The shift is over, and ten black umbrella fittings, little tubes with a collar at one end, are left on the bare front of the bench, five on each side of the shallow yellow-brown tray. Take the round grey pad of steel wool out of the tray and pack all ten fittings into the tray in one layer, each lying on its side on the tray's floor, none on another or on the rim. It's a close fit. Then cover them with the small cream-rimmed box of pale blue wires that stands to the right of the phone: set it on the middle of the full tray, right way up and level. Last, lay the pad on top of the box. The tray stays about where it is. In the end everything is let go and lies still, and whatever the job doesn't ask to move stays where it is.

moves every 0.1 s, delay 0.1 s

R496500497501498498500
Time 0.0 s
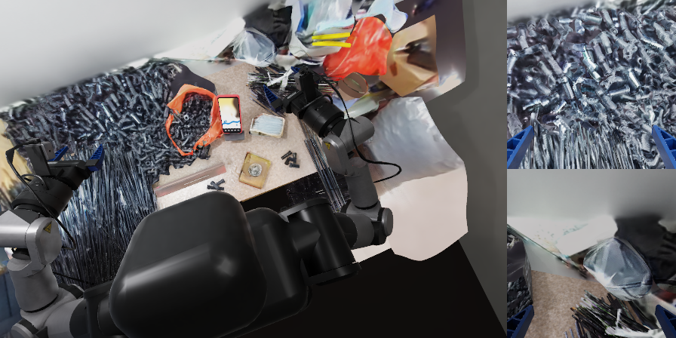C581 R521665347445530578582499557102e584670237 L372667291495559581600501506102e372656178

R491500494501495497500
R480500486503489493500
R473500480505484489500
R465502470506477484500
R461504463507473481500
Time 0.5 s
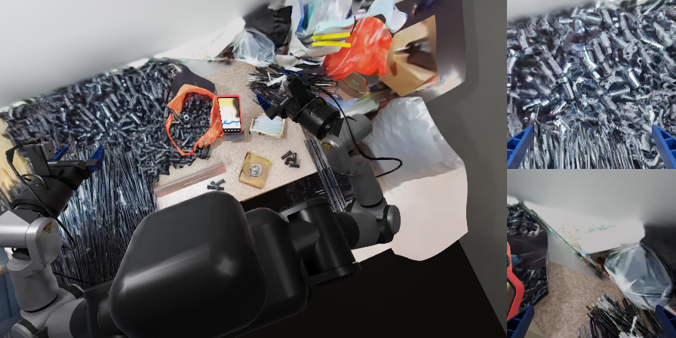C581 R510664338433534566565483574102e588664240 L372667291495559581600501506102e372656178

R462508458508471479500
R463509456509470479500
R469510455509470479500
R474511455509469479500
R481513457509469479500
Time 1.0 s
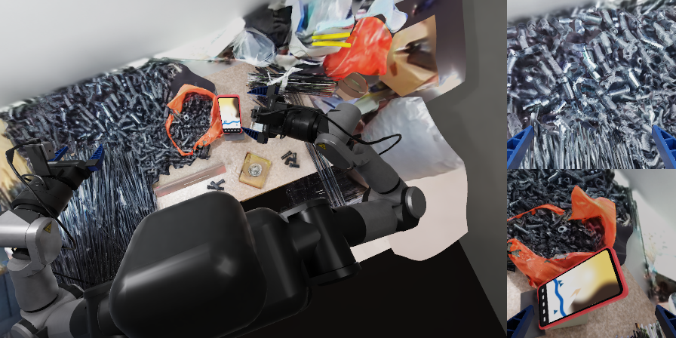C581 R493669316423554533507455589102e594650252 L372667291495559581600501506102e372656178

R485513458509469478500
R491513460509469478500
R496512463510469479500
R502511467510470479500
R505509470509469479500
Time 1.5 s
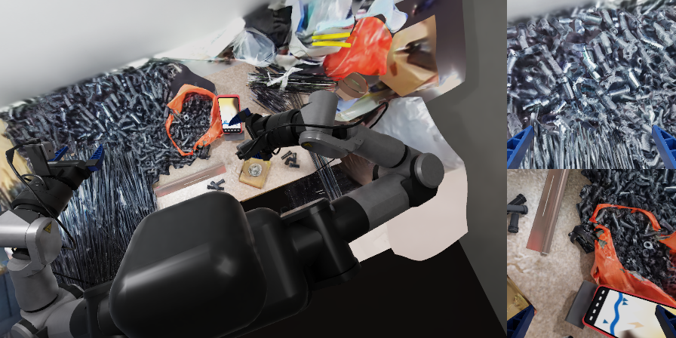C581 R489676298436577506449451571102e592635268 L372667291495559581600501506102e372656178

R509507476509469479500
R511505481510469479500e471474537
R512501485510469479500e467478535
R515499490510470479500
R512496494509472482500
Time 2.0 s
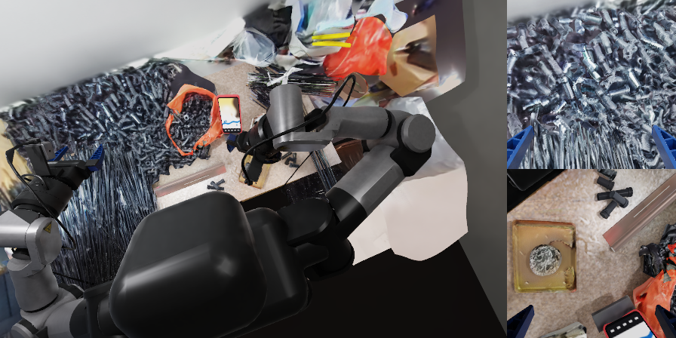C581 R496680286471595494406473522102e580622285 L372667291495559581600501506102e372656178

R512495497508475484500
R511494502507481486500
R509494504506484488500e481463505
R506495504504489493500
R503497503502494496500
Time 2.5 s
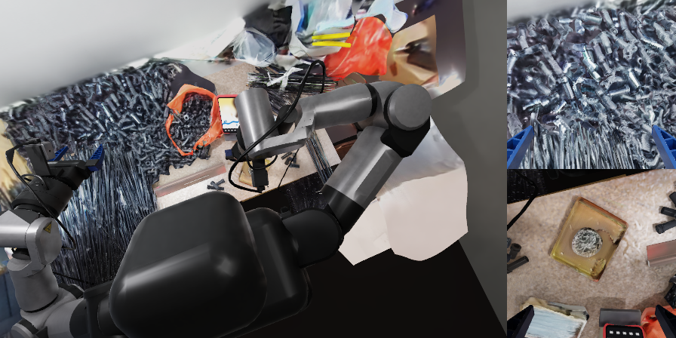C581 R501677285498600499402498482102e567607293 L372667291495559581600501506102e372656178

R502499501501498498500
hold
hold
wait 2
R500509499
R501517498
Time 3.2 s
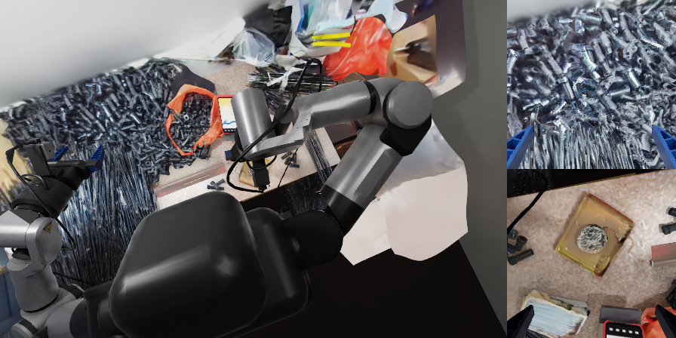C581 R501678286499600501402499480102e566606293 L372667291495559581600501506102e372656178

R502538493499499499465
R502554491499500499465e495516506
R504562487497500499478e493520507
R506561489
R505546489
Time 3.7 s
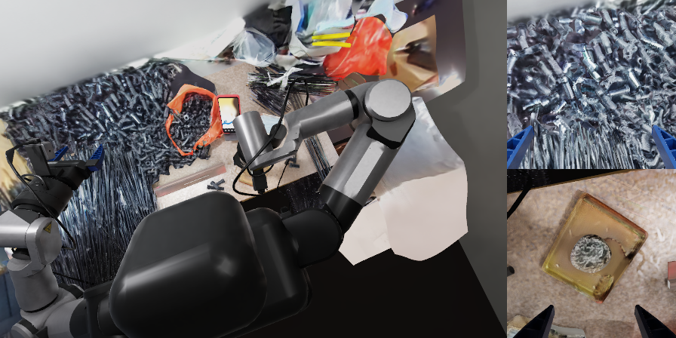C581 R501699285499600502402499480068e564612295 L372667291495559581600501506102e372656178

R504531489
R501514496
R501505497e498497501
Re498495501
hold
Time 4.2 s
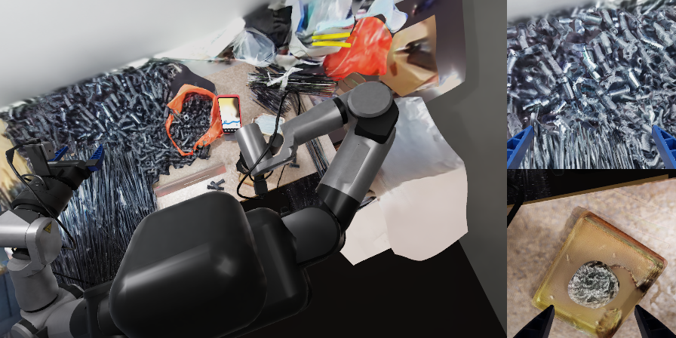C581 R502710282500600500402500480068e562618297 L372667291495559581600501506102e372656178

hold
hold
R500506500
R500511499
R501519497
R501524498
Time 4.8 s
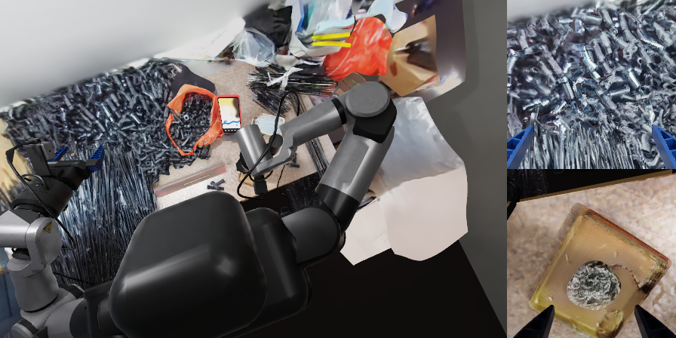C581 R502714282499600501402499480068e561619297 L372667291495559581600501506102e372656178

R501522497e493507503
R501517497e493503503
R500510500
R500507499
R500504499500500500466
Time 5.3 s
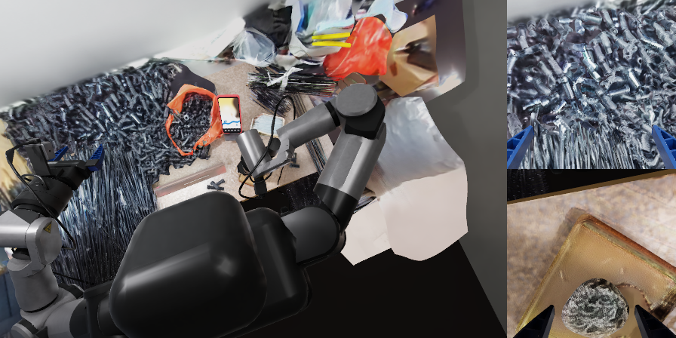C581 R502721282500600500402500480068e560622298 L372667291495559581600501506102e372656178

R500502498500500500466
R499501499500499500479
R500501498500499500492
R500501499500500500492
R501501499500500500491
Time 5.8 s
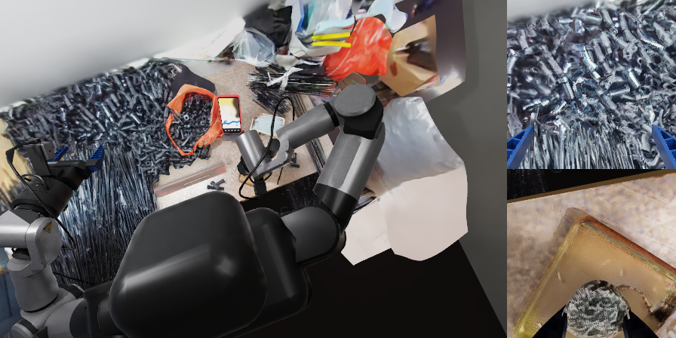C581 R502721282500600500402500480043e560623298 L372667291495559581600501506102e372656178

hold
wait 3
R500490500
R500480500
R496473504
R495472505
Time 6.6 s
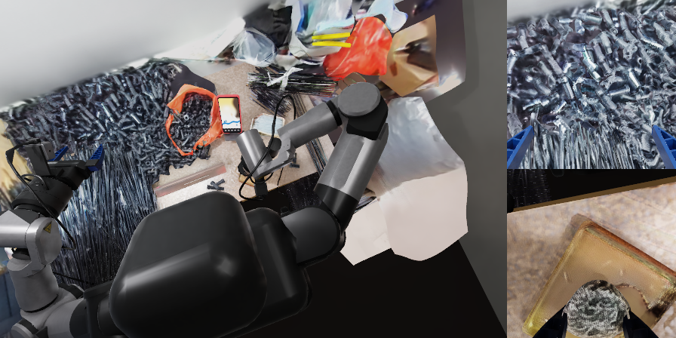C581 R503716281500600499402500481042e558620298 L372667291495559581600501506102e372656178

R482484514
R469496522
R454506530e459504512
R446510535e451506512
R457508530
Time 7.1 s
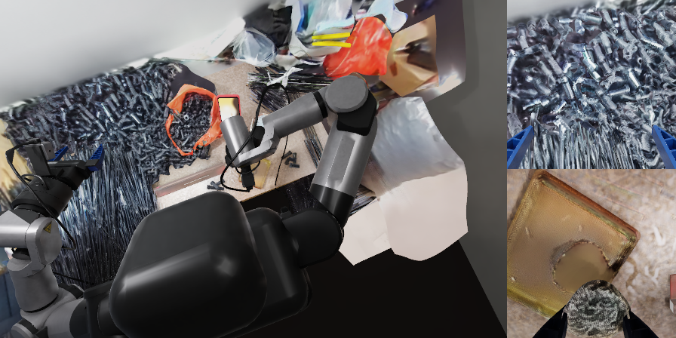C581 R486715291500600500402500480042e549619301 L372667291495559581600501506102e372656178

R471505520
R486502509
R494499503
R498498501
R498498501
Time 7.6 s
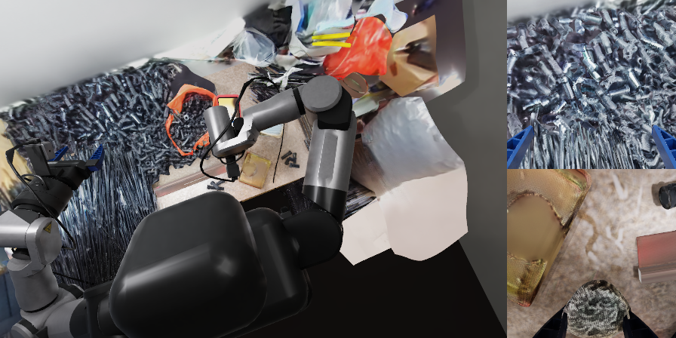C581 R480716296500600500402500480042e540621302 L372667291495559581600501506102e372656178

R498498501
R498498501
R499499501
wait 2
R500504501
R500509500
R500514499
R501516498
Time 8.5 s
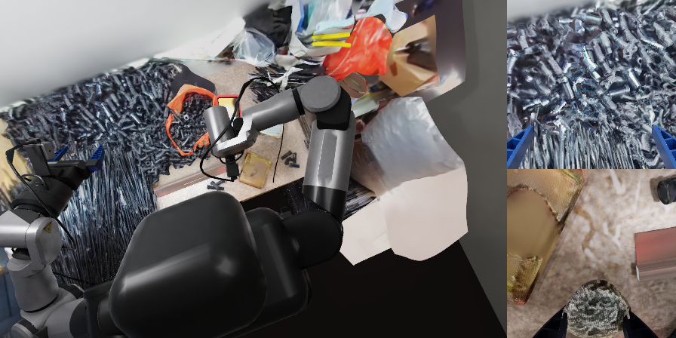C581 R479718297499600501402499480042e540621302 L372667291495559581600501506102e372656178

R502512499
R502507499
R501504499499500499520e497496500
R501504499499500500520e497496500
R501502501500500500513
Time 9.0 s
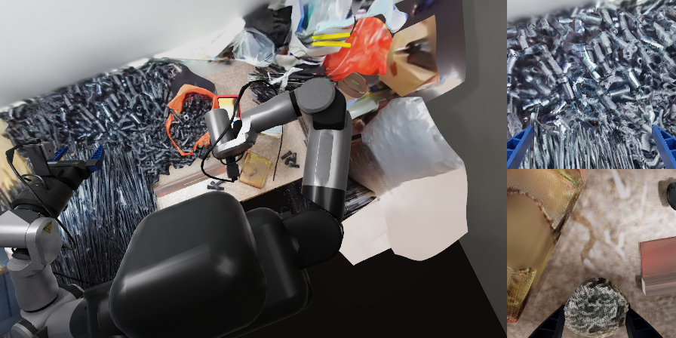C581 R479722296500600499402499480060e539623302 L372667291495559581600501506102e372656178

R502501501
hold
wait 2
R501493500
R501484500
R499476500
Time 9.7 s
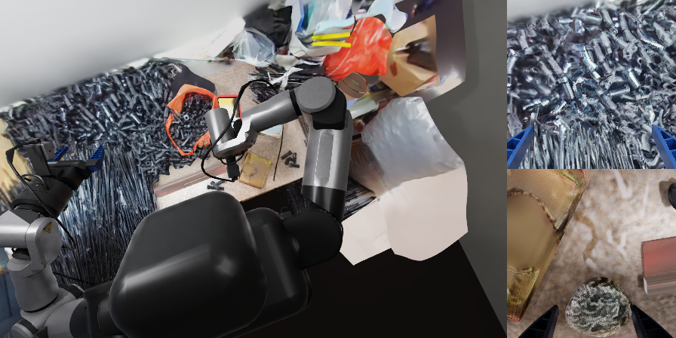C581 R480719296500600499402500481061e538621302 L372667291495559581600501506102e372656178

R498472500
R494477491501501500500
R490484482501503500500
R482489462500506501463
R477490449500509501463e463490498
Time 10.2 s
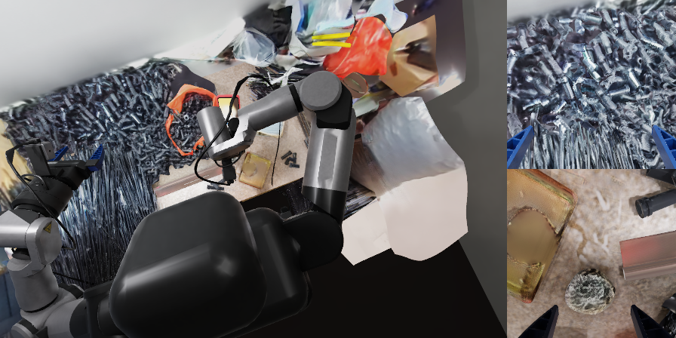C581 R476710289500600500401500488048e534615302 L372667291495559581600501506102e372656178

R475491444500508500477e454489496
R477491447500508500500
R483494462500506500500
R488495474500503500500
R495498489e487490495
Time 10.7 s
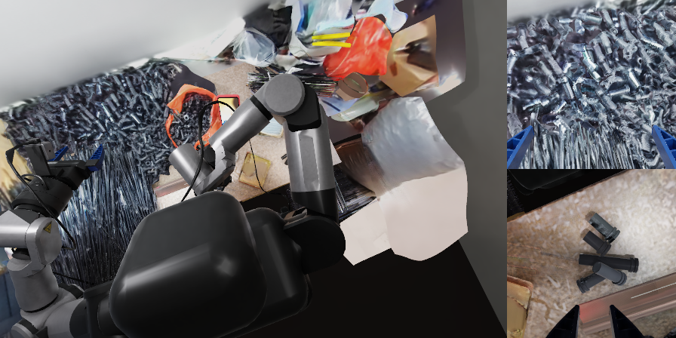C581 R467706268500600500400500502025e518613300 L372667291495559581600501506102e372656178

R498499496e494490497
hold
hold
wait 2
R499501499497493500500
R498501499495486500500
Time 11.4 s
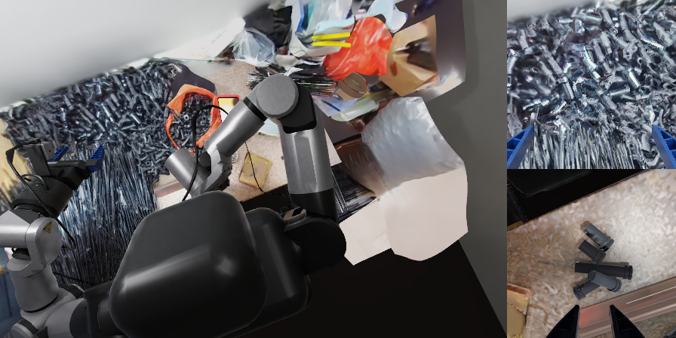C581 R466706266500600498400500497025e515611299 L372667291495559581600501506102e372656178

R495503500489472498492
R493504500484459496492
R491505502482454493495
R491506500482451490500
R491505499486461491500e461510486
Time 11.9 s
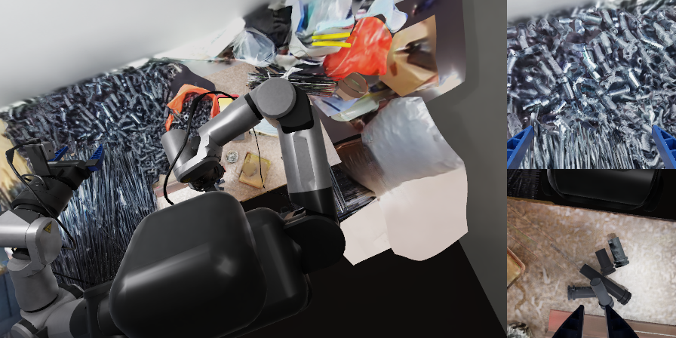C581 R464708266516597481421502439017e513616299 L372667291495559581600501506102e372656178

R492504498490472493500e464501485
R495502503497489496500
R499501502
hold
hold
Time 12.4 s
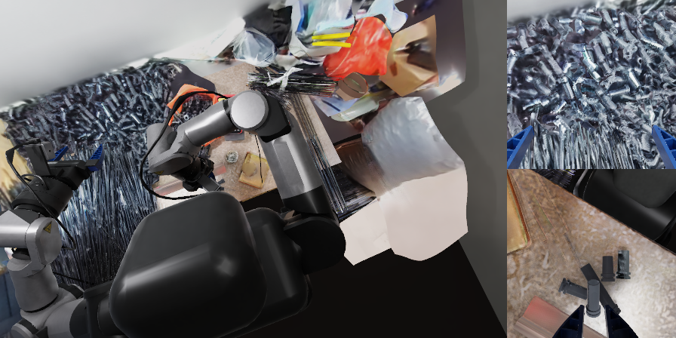C581 R462709266527594478437500422017e503618295 L372667291495559581600501506102e372656178

hold
R503508498
R505516497
R507521494
R507522493500501500500e497499498
R506517494e495494497
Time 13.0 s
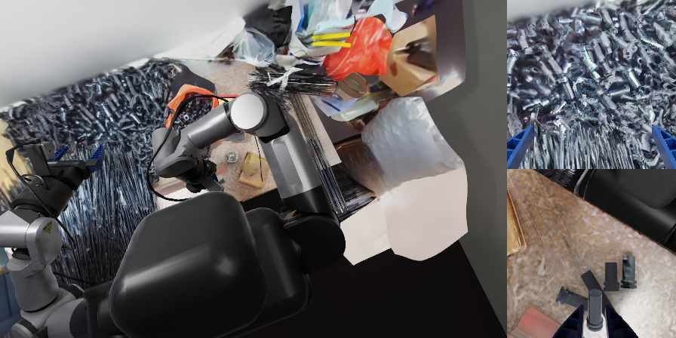C581 R464716264527594477437499422017e503620295 L372667291495559581600501506102e372656178

R505510500
R502504500500500500489
R500501499500500500489
R500501499500500500494
R500501500500500500495
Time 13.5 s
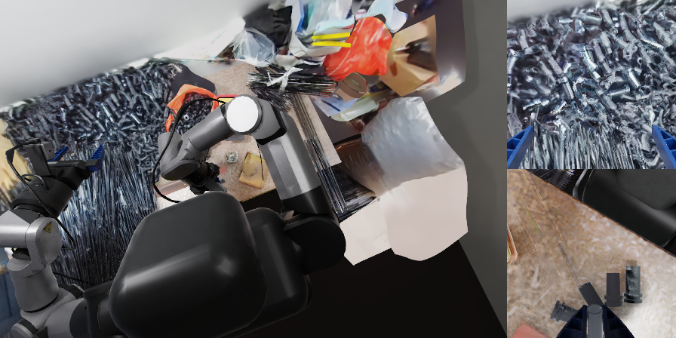C581 R465718264527594478437500422012e502618295 L372667291495559581600501506102e372656178

R500500500500500500495
hold
R500501500
R500500500
R500500500
R500493500
R500485500
R499475500
R498471501
R507479506503508503490e517473505
R516489510505516506490e532473510
